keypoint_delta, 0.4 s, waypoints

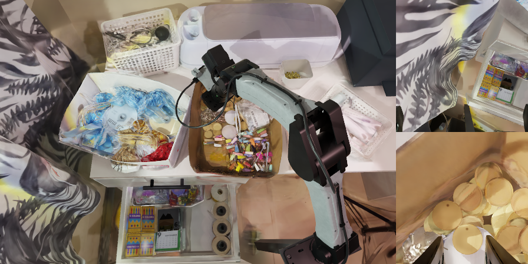R 47 732 419, -21 94 25, 72 -2 69, 35. L -392 459 -16, -18 88 44, 92 0 39, 98. Camera 776, 0 92 39, 100 0 0

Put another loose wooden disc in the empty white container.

R501513500503499503497500496 L500500500
